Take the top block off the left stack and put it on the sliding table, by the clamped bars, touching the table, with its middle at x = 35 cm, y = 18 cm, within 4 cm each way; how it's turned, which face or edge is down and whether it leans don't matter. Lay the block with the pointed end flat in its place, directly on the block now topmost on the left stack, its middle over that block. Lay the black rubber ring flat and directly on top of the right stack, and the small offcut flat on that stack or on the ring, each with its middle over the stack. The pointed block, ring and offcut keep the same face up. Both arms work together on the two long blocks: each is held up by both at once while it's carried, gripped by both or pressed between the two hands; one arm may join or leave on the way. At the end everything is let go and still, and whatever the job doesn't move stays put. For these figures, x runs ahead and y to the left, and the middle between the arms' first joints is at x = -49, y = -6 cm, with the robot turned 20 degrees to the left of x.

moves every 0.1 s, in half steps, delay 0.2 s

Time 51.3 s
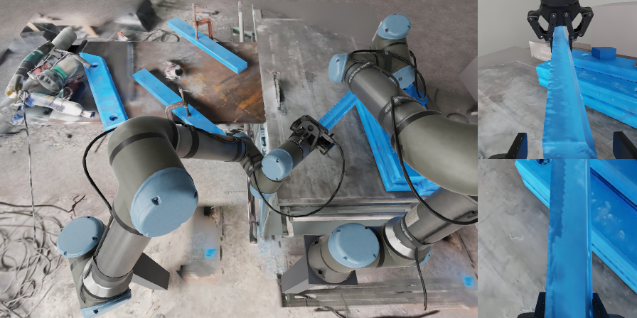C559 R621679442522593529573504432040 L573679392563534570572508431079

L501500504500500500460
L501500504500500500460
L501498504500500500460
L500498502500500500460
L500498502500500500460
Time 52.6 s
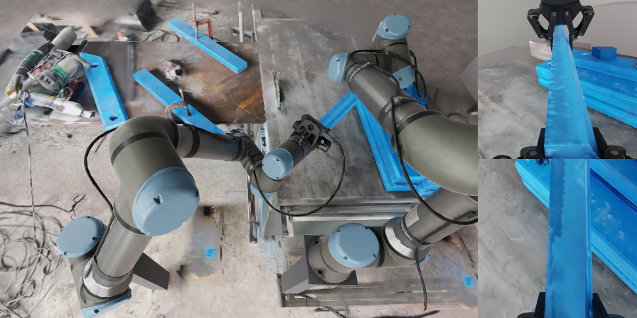C559 R621678443522593530573504432040 L573679393563534570572508431040

R458506523498496500490 L467500517500496500490
R449508528498494498490 L460500521500494498490
R436510536498492498490 L449500528500492498490
R429510542498492498490 L444500533500492498490
R418510548496492499490 L433500539500492498490
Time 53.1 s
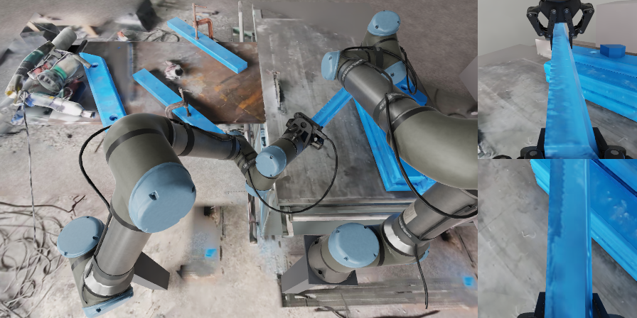C559 R612679448522593530575503434040 L566680397561534572574507434040

R411510552498492498490 L427500540500492498490
R404512556498490498490 L421502544500490498490
R404512556498490498490 L421502544500490498490
R402510558497490497490 L422500546500490498490
R404512558495492497490 L422500546499490496490
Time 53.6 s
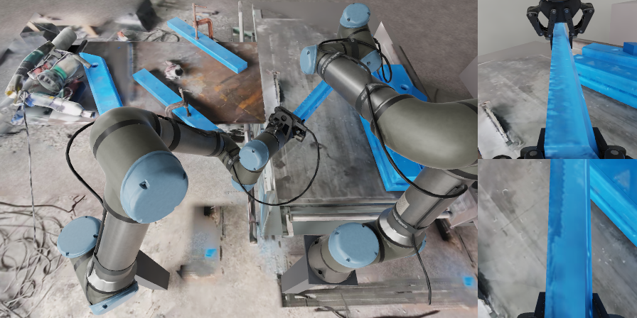C559 R593680460520593531580502440040 L550681406556534576579506439040

R404512558497490497490 L422502546500490498490
R500500500500500500490 L500500500500500500490
R500500500500500500460 L500500500500500500460
R504492507497502497460 L511494485502500498460
R503504495493500497464 L516488488502500498460
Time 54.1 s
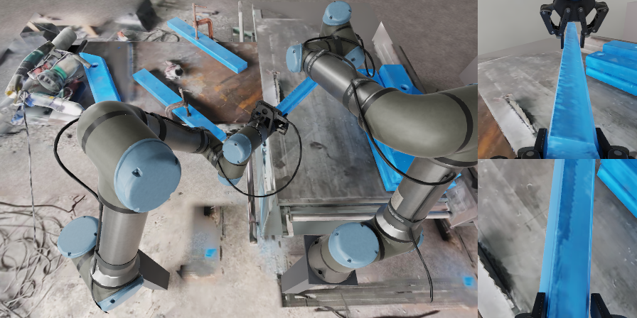C559 R585680465519592533581504442036 L538683412553535577582505442047

R494514499493498497472 L522482479502500498460
R506514490496500499480 L528474480503500495471
R503514493498500498493 L507496494500500500487
R501514494
R501514494
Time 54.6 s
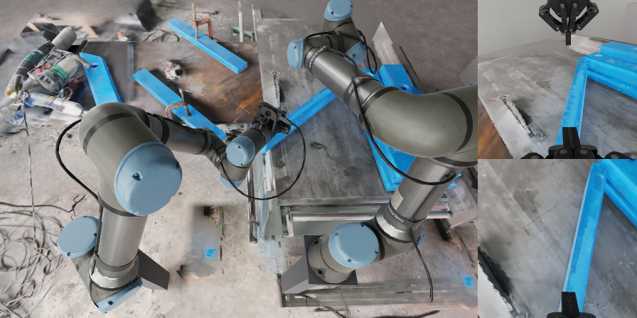C559 R586679465520593532581502441000 L541682410553534578582505442000

R499512496
R499510496
R500508498
R502504498
hold
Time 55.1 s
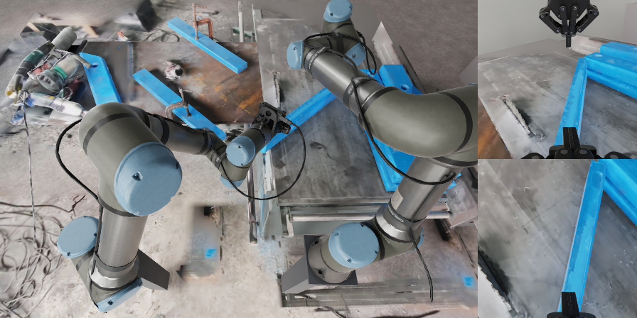C559 R586680465521593531581501442000 L541682410553534578582505442000

hold
hold
hold
R500508498500502500540 L496506499500502500540
R499518496498504500540 L491512498500504500540
R497542488498510500540 L478532494500508498540
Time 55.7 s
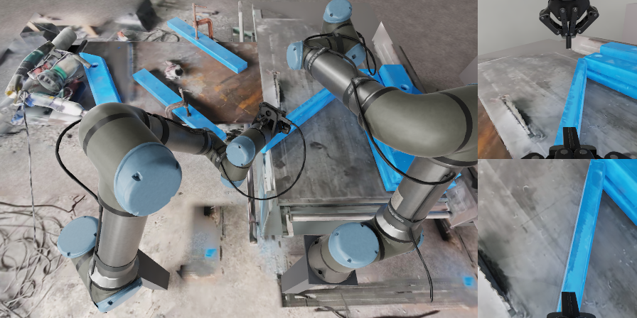C559 R586681464521593531581501441009 L541682409553534577581505442008

R494562483498514500540 L470546492500510498540
R492588473498520498540 L456572485498514498540
R491600469496522499534 L449582482498516498534
R492596471496520499521 L443592482495518497521
R493584475498518500509 L443592482495520497508
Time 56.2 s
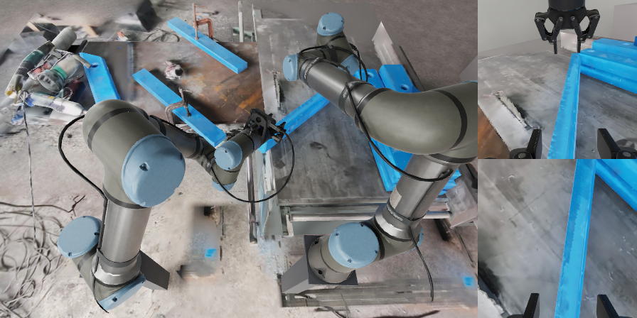C559 R585695460525593526574500432067 L534692407560534572576503435067

R494556483498512500500 L451582484496518499500
R496538489500510500500 L458568487498514498500
R499516496 L474544491500508498500
R500510498 L478532494
R500502500 L491516496
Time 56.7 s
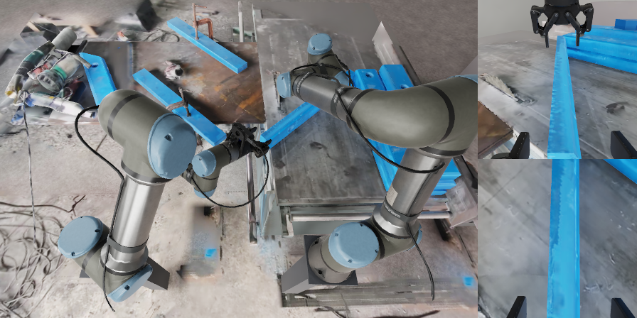C559 R584708456527594523567499425076 L524708403570533563567500426076

L494510499
L498506500
L498506500
L498506500
L498504500
hold
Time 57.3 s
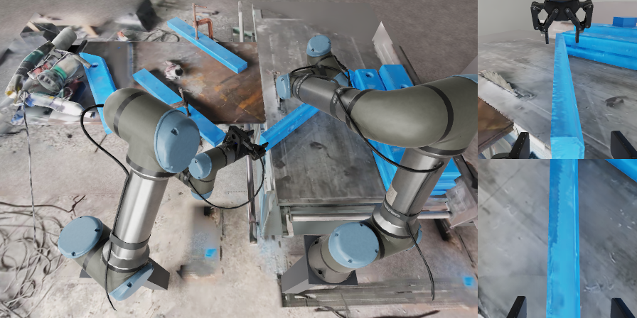C559 R584708456527594523567499425076 L523710403570533563567500426076

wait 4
R500504502500500500490 L502504502498502500490
R503510503500498500490 L505510505498502500490
R508526510500498500490 L515524513500502500491
R513538514 L523534520
R518552517 L530546526
